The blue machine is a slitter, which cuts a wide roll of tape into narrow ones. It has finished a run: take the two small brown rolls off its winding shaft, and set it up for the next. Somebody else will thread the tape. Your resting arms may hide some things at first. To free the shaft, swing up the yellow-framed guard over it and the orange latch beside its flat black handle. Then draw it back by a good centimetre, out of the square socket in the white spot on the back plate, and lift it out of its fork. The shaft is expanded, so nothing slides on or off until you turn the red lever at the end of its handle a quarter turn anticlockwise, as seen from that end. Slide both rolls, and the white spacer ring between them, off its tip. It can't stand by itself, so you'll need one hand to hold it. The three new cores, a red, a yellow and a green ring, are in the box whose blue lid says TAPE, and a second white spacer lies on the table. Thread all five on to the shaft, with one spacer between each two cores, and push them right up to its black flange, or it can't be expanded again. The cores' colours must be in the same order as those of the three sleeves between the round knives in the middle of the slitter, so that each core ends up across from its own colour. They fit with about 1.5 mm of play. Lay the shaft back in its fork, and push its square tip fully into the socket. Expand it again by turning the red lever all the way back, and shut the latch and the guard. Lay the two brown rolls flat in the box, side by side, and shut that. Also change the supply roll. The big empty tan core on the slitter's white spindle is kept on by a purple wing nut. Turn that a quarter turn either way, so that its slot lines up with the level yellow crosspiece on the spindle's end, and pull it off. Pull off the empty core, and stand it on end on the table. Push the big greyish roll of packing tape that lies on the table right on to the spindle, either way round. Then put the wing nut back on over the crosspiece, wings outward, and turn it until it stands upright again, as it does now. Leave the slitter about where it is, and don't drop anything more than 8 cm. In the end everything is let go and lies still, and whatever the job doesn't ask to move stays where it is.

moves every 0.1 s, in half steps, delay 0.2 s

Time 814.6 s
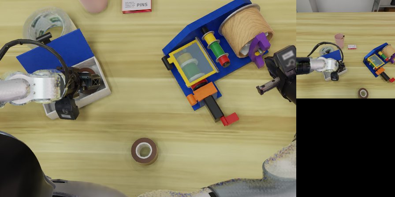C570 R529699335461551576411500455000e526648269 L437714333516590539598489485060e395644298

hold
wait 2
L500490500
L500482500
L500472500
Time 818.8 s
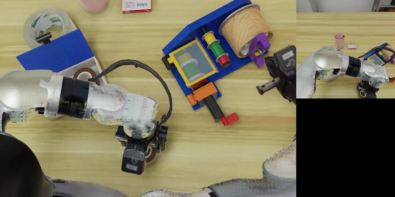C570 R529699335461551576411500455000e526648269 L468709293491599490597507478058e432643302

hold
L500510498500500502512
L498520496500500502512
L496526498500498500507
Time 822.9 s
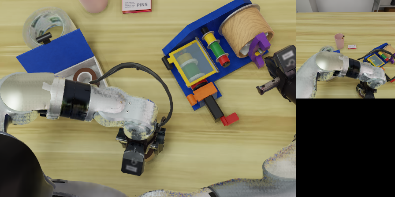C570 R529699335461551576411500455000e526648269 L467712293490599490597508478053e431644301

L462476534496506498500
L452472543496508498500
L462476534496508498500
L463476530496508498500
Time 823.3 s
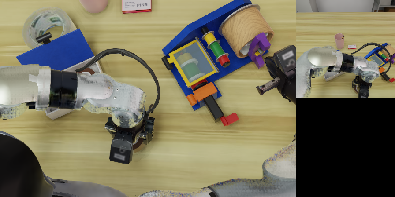C570 R529699335461551576411500455000e526648269 L460709299489599488597508477053e426642303

L454474538498506496500
L444472549500506496500
L444474547500508496500
L442474547502510496500
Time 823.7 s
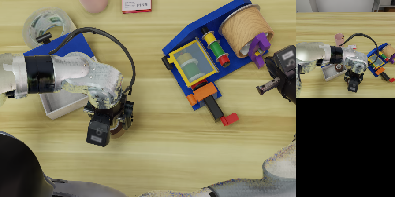C570 R529699335461551576411500455000e526648269 L451706305489598486596507474053e419638305

L439474551502508498500
L460482534502506498500
L458488534504504498500
L446490539506504498500
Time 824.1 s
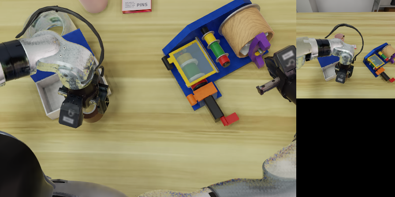C570 R529699335461551576411500455000e526648269 L441702312490598486595505470053e411635305

L436490545506504500500
L456492532
L463498526
L465502522
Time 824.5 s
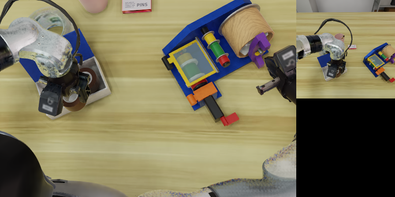C570 R529699335461551576411500455000e526648269 L432701318490599488595505468053e407634304

L463504522504500502500
L467504520
L475502517
L479500517
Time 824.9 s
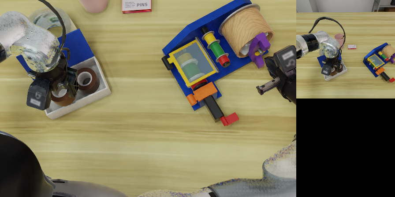C570 R529699335461551576411500455000e526648269 L426702321490599488594505467053e406635304

L481500515
L481500513
L483500511502498502500
L483500513
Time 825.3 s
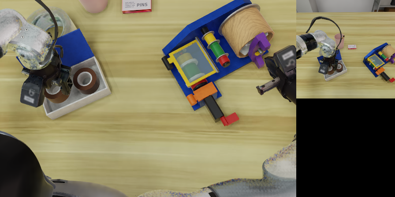C570 R529699335461551576411500455000e526648269 L423703323490599489594506467053e406636304

L487498511
L492498508
L498496504
L498496504
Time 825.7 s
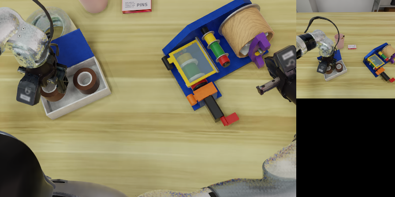C570 R529699335461551576411500455000e526648269 L421704324489599489594507467053e405636304

L498498504
L498498504
L498496504
L498498504
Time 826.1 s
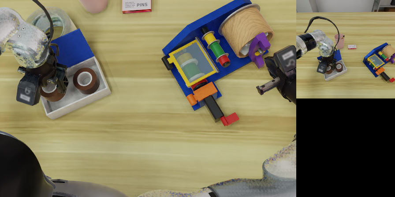C570 R529699335461551576411500455000e526648269 L421704324489599489594507467053e405636304

hold
hold
hold
hold
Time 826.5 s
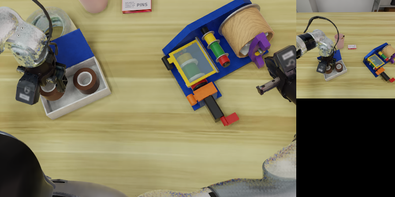C570 R529699335461551576411500455000e526648269 L420704325489599490594507468053e406636304

L502512502
L502528502
L500538500
L496536500
L496530502
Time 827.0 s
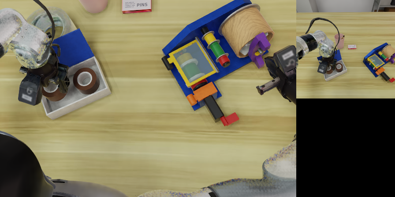C570 R529699335461551576411500455000e526648269 L421706325490599490594506467053e407637304

L496520502
L496518500
L496518498
L498522498
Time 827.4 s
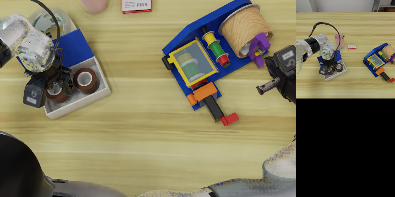C570 R529699335461551576411500455000e526648269 L421710325490599490594506467053e408640304

L496522498
L494522498
L492516496
L492510496
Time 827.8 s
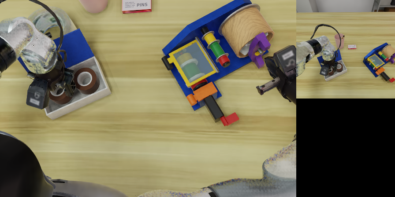C570 R529699335461551576411500455000e526648269 L422713325491599490594506467053e410642304

L492506496
L492506496
L492506496
L492506496
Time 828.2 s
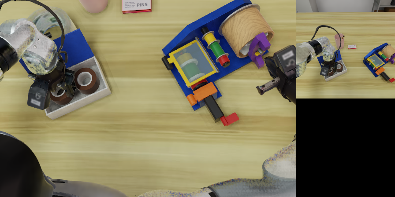C570 R529699335461551576411500455000e526648269 L422714326491599490594506468053e410643304

L496504496
L498502498
hold
hold
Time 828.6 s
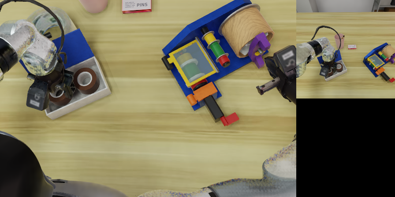C570 R529699335461551576411500455000e526648269 L421715325490599490594507468053e410643304

L500500498500502500514
hold
L502500500
L500500502500500502492
L498500502502500502495
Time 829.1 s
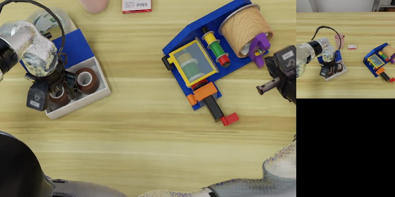C570 R529699335461551576411500455000e526648269 L421715325490599490594506467065e410643304

L498500500500500500495
hold
hold
hold
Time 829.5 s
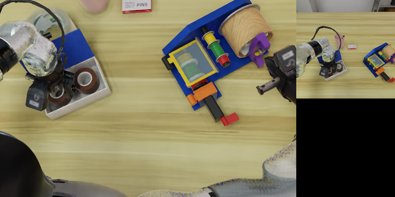C570 R529699335461551576411500455000e526648269 L420715325489599490594507467059e410643304

hold
hold
L502488500
L502476500
L506464500
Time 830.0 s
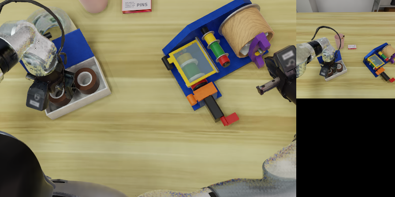C570 R529699335461551576411500455000e526648269 L420715325489599490594507467058e410642304

L510458501
L512464501500494494500
L512470499500490494500
L510474501501480490500
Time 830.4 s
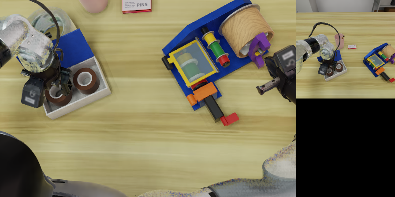C570 R529699335461551576411500455000e526648269 L420710325488599490594509467058e408640304

L510476503501474488500
L510474505501468486500
L512472507499464486500
L511468509499458486500
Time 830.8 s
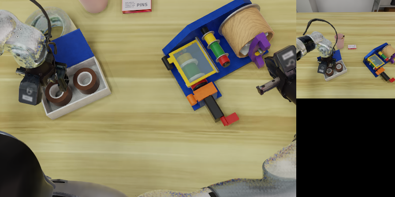C570 R529699335461551576411500455000e526648269 L420706325492599489597505478058e404638303

L510468507499456486500
L509466510499454486500
L510466507497456486500
L511466509495454486500
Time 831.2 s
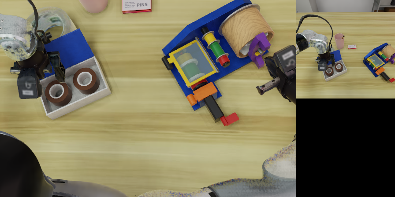C570 R529699335461551576411500455000e526648269 L420701327501599489600499502058e400635302

L511466509495454486500
L511466511495454486500
L509466512495454488500
L509466514493454486500
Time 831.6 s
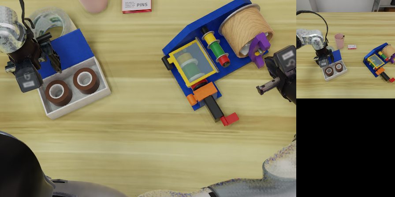C570 R529699335461551576411500455000e526648269 L421696328510599488596494529058e397633301

L509466514493454486500
L509464516493454486500
L509464518495454486500
L509464518493454484500
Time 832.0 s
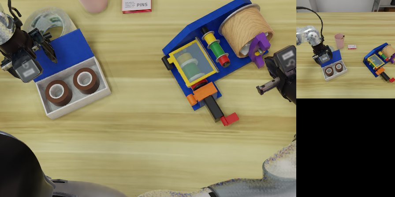C570 R529699335461551576411500455000e526648269 L421692330518598488584492553058e394632300

L507466516493454484500
L507466518493454484500
L507468518493454486500
L507470520493454486500
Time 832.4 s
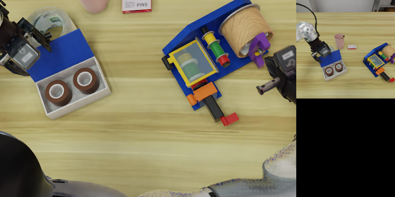C570 R529699335461551576411500455000e526648269 L421687332526596490566490574058e392630298

L505472520493454486500
L505474522493456486500
L505476522493456486500
L503480522493454486500
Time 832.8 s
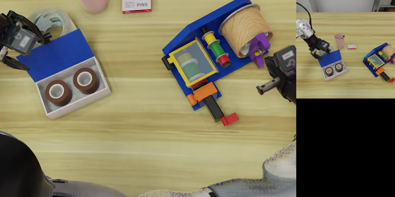C570 R529699335461551576411500455000e526648269 L421684335533594493543491590058e391629297

L501482524493452486500
L501486522493454486500
L501488522493454486500
L501492522491454486500
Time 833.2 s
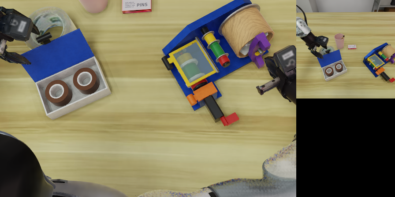C570 R529699335461551576411500455000e526648269 L421682338539592498518495598058e390628297

L499498520491454486500
L499502520489454489500
L501502516489458489500
L501500514493468490500
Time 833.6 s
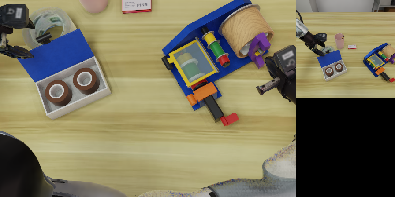C570 R529699335461551576411500455000e526648269 L420682342543590504492500600058e390628297

L503502510493470490500
L503504512491466490500
L505504510492470492500
L504500506496482494500
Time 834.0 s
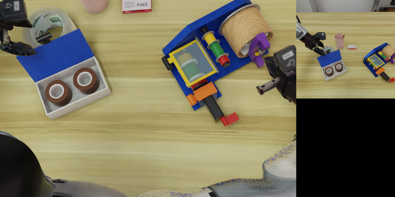C570 R529699335461551576411500455000e526648269 L419684344545589509472505596058e390629297

L504496504498494496500
L506496502
L504496502
L504494502
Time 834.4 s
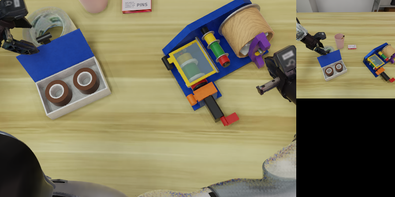C570 R529699335461551576411500455000e526648269 L419685345545589510463508592058e391630297

L504494502
hold
hold
hold
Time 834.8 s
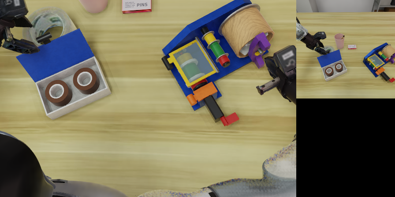C570 R529699335461551576411500455000e526648269 L420684345545588511463508592058e391630298

hold
L500500500500500500495
L500500500500500500495
L500500500500500500490
L500500500500500500490
L500500500500500500490
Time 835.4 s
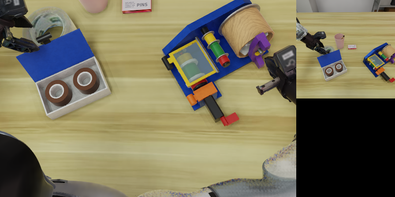C570 R529699335461551576411500455000e526648269 L420684345546588511462508592052e391630298

L500500500500500500490
L500500500500500500491
L500500500500500500495
hold
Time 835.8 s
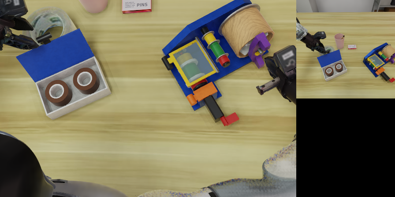C570 R529699335461551576411500455000e526648269 L420684345546588511462508592038e391630298

hold
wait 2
L504510502
L510520501
L512524503
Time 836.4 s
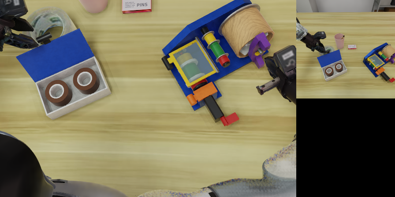C570 R529699335461551576411500455000e526648269 L420684345546588510463509592035e391630298

L512522503502500498500
L510518503
L508516504
L508512504
